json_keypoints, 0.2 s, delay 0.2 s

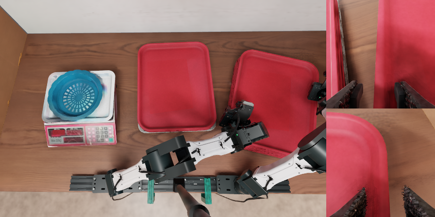R 401 -596 102, 71 -30 -64, -27 -95 15, 32. L 297 -222 98, 83 -13 -54, -26 -95 -17, 31. Camera 32 45 916, 31 2 -95, 1 -100 -2
{"right": {"points": [316.5, -560.0, 178.9, 408.3, -571.5, 98.1, 394.1, -621.4, 106.2]}, "left": {"points": [197.3, -206.9, 162.1, 290.8, -246.3, 93.1, 303.9, -197.8, 102.1]}}

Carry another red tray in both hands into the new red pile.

{"right": {"points": [317.7, -546.2, 237.3, 408.3, -554.9, 153.9, 393.3, -610.1, 163.5]}, "left": {"points": [199.2, -198.3, 224.3, 292.9, -238.6, 155.1, 306.8, -184.8, 165.6]}}
